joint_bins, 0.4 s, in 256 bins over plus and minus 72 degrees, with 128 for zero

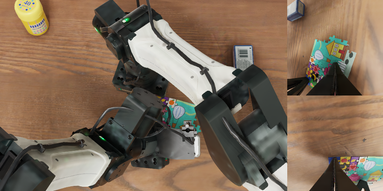R joints 41 144 121 -67 2 54, 370 61 15, 1 -2 -100, -24 -97 2, 0. L joints -37 100 35 13 7 54, 283 12 15, 41 -46 -79, -90 -5 -43, 0. Camera 5 1 850, 39 7 -92, 6 -100 -5

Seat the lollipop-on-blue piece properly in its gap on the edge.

128 121 128 128 134 128 0 128 128 128 127 128 128 0
